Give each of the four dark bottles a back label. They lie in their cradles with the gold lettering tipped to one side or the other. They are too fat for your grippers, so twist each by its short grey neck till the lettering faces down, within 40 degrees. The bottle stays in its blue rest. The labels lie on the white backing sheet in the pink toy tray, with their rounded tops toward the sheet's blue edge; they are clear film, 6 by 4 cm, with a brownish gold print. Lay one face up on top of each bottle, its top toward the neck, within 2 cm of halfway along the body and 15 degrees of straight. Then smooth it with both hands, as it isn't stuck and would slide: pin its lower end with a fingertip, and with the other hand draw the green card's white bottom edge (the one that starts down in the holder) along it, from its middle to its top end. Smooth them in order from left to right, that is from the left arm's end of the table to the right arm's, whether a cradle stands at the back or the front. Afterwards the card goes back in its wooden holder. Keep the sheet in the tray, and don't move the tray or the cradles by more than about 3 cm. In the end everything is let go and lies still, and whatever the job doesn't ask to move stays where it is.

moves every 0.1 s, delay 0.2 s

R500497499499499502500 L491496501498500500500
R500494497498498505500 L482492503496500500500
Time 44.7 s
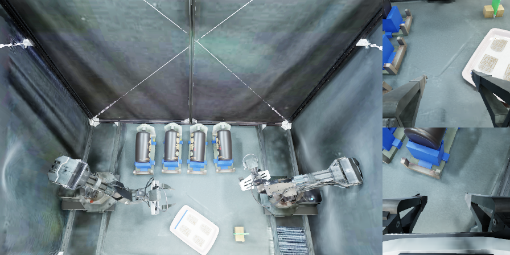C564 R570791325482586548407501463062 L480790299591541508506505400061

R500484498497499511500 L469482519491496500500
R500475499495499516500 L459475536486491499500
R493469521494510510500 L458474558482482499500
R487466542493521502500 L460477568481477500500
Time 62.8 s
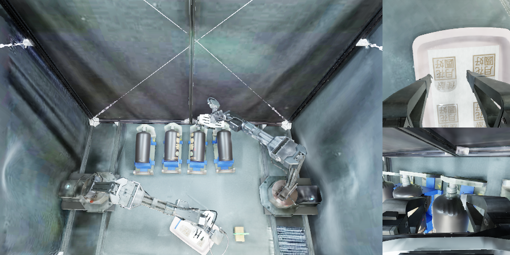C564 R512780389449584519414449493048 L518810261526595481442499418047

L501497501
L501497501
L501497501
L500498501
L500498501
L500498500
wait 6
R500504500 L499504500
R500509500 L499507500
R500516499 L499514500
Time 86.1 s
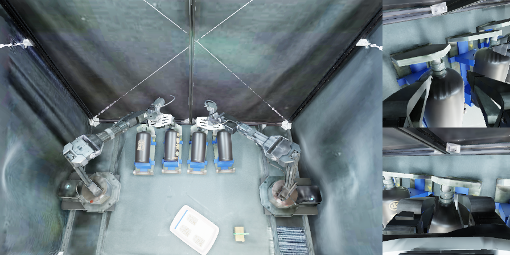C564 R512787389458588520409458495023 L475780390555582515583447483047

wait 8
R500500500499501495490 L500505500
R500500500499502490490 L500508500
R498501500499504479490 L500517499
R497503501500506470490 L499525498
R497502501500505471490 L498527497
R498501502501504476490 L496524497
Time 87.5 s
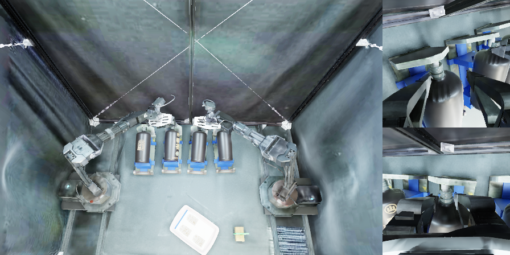C564 R513786389473594520404473500023 L476780391557581517582446482047

R499501502501502484490 L496518497
R498501501501501490490 L497516496
R499502502500501495490 L497513496
R499502502 L496514496
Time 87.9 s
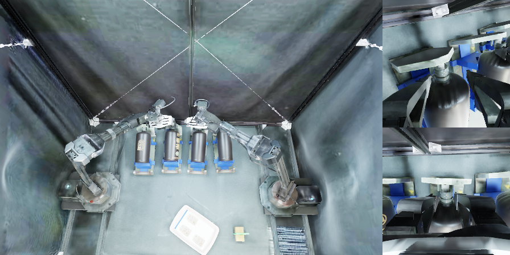C564 R512786389500598520400499505023 L476784391557581517582446482047

R499501502501500499526 L497512496
R499501501501500499526 L497512496
R499501501501500499517 L497510497
R499501500 L498506498
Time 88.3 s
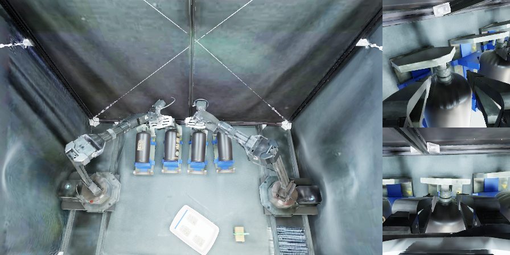C564 R513786389502598520400501505038 L476785391556581516583446483047

R498502499 L499503499
R498502499
R499502499
hold
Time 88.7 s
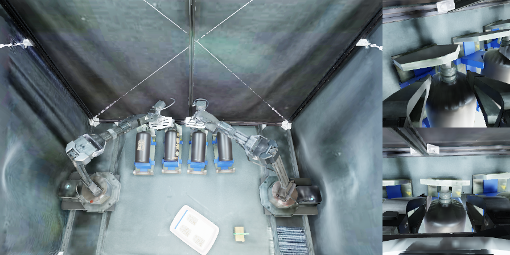C564 R512786389503598521400502505047 L475787390555582516583447483047

hold
R500483495500498501500
R499466491501496501500
R497458473503483500500 L500501500500500499465
R493455457505471499500 L500500500500500499465
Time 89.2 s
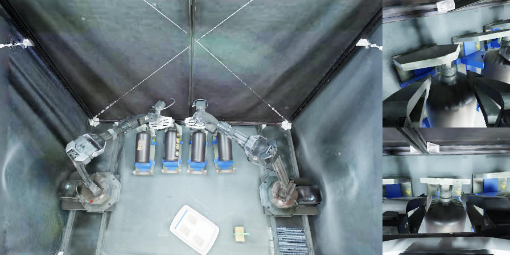C564 R513785388504598520400503504047 L475787390555582516583447483047

R493469445505463496500 L500500499500500500477
R493485441504460493500 L500500499500500500488
R495495445504459492500 L500501499500501501488
R496499448504460491500 L501500499500501500488
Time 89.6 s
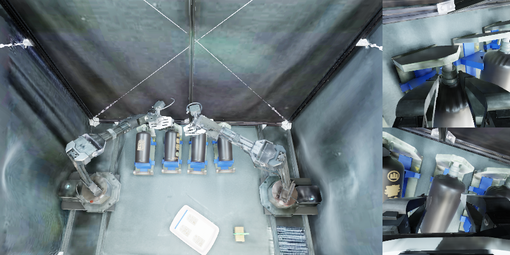C564 R509774372498597525407508463047 L475787390556581516583446484024

R497501452504460491500
R497502453504460491500
R497504455505460491500
R498505455505460492500
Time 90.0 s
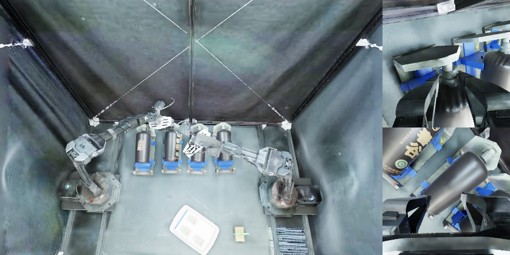C564 R507775357496596527434518427047 L475787390556581516583446484024

R497505456505460492500
R497506457505460492500
R497506458505460491500
R498508458506460491500
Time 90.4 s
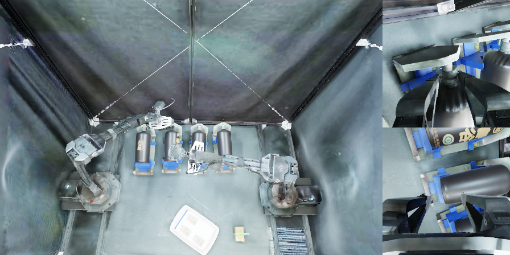C564 R505777341493595529480527406047 L475787390556581516583446484024

R498508458506460492500
R498508458506460492500
R498508459507461492500
R498508459507461492500
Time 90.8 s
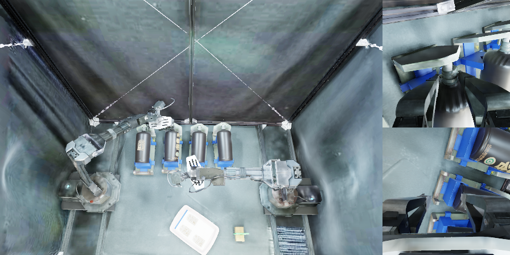C564 R502780325487594531538533414047 L475787390556581516583446484024

R497509459507460492500
R498510459508460492500
R498511458508461492500
R498513457508461492500
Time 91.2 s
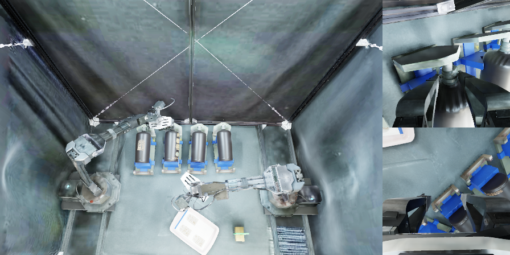C564 R500783313482593531574534441047 L475787390556581516583446484024

R498515457509461492500
R498519457510461491500
R498522455510460491500
R499523454511460491500
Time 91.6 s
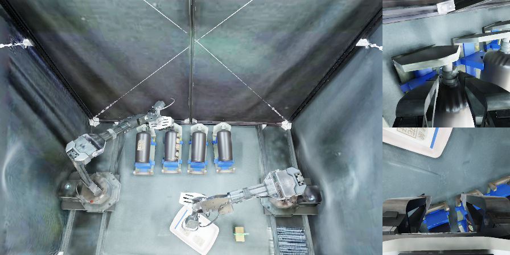C564 R497785298474592530594531488047 L475787390556581516583446484024

R499526453511461491500
R498528452512461491500
R498533451512461491500
R495534449512462492500
